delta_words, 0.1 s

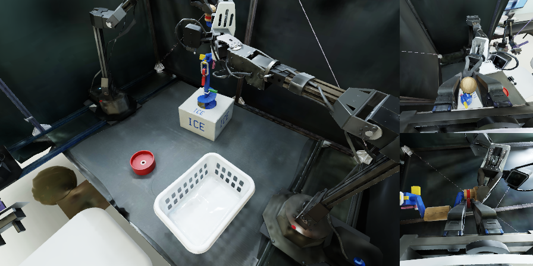R 49 191 664, -19 -9 98, 8 -99 -7, 7. L 44 166 658, 54 44 -71, -79 -1 -61, 28. Camera 654, 0 73 68, 100 0 0

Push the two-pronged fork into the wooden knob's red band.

R left 28 down 6 near 12 tipnear 1 ccw 3 tipright 2 close 7 L right 5 down 2 near 17 tipnear 1 cw 1 tipright 1 close 28
